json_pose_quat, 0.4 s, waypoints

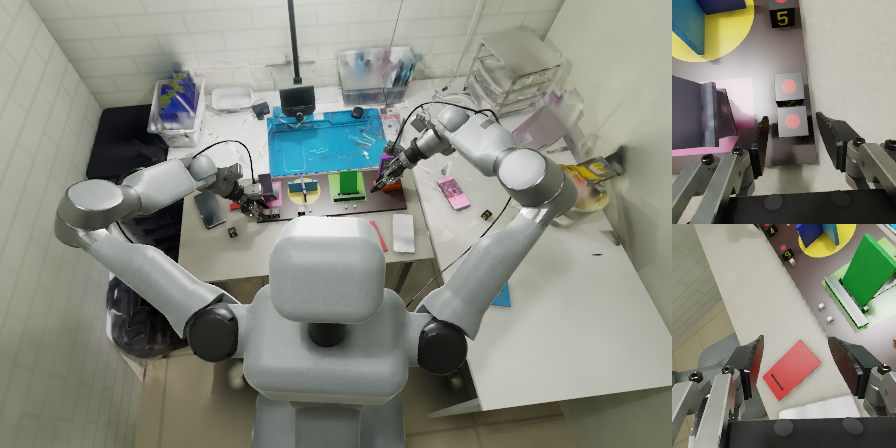R 505 -118 181, -17 60 -78, 86 -29 -41, 59. L 483 236 30, 7 -48 -87, -99 -15 0, 41. Camera -187 -14 1140, 50 1 -87, 4 -100 1
{"right": {"position": [0.505, -0.118, 0.181], "rotation": [0.318, -0.797, -0.504, -0.095], "gripper": 0.059}, "left": {"position": [0.483, 0.236, 0.030], "rotation": [0.164, 0.734, -0.630, 0.192], "gripper": 0.041}}

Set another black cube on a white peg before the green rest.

{"right": {"position": [0.475, -0.211, 0.171], "rotation": [0.153, -0.821, -0.550, 0.012], "gripper": 0.060}, "left": {"position": [0.480, 0.257, 0.067], "rotation": [0.164, 0.735, -0.630, 0.192], "gripper": 0.042}}
